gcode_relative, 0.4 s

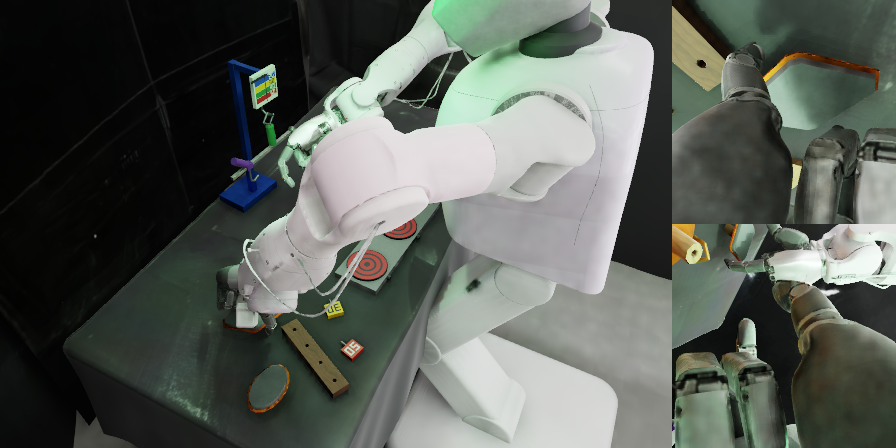R 429 133 192, -27 77 -58, -96 -14 25, 31, tips -45 -76 199, -42 -115 198, -24 -79 95, -4 -82 90, 15 -87 80. L 418 397 44, 9 25 -96, 94 -34 0, 92, tips -60 47 196, -60 156 196, -25 78 98, -4 80 93, 15 85 83. Camera -16 879 870, 32 -66 -68, -90 -43 -2

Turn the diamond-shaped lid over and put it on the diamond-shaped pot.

T1 G91 G1 X-0.4 Y-16.4 Z17.3 A10.0 B11.7 C0.2 S34.3
T2 G91 G1 X-0.2 Y0.4 Z-4.0 A0.0 B0.0 C0.0 S93.9
